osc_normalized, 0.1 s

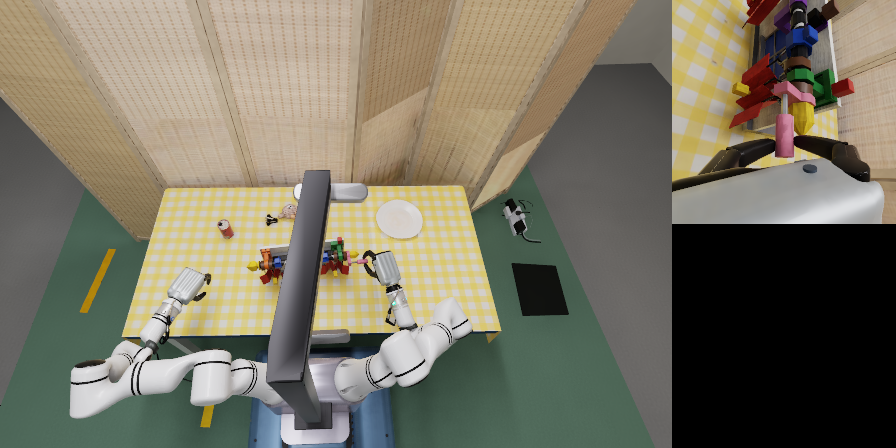R 404 -181 201, 49 69 -54, 70 6 71, 15, tips -8 80 131, -5 120 138, -14 89 85, -32 88 81, -51 93 79. L 330 372 192, 19 -32 -93, 87 -38 31, 25, tips 12 71 134, 16 120 140, 20 86 84, 37 87 77, 56 94 73. Camera -163 -44 1365, 53 -3 -85, -5 -100 1

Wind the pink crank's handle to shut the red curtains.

[0.007, 0.000, -0.036, 0.000, 0.000, 0.000, 1.00, 0.000, 0.000, 0.000, 0.000, 0.000, 0.000, 0.000, 0.000, 0.000, 0.000, 0.000, 0.000, 0.000, 0.000, 0.000, 0.000, 0.000, 0.000, 0.000, 0.000, 0.000, 0.42, 0.000, 0.000, 0.000, 0.000, 0.000, 0.000, 0.000, 0.000, 0.000, 0.000, 0.000, 0.000, 0.000, 0.000, 0.000]
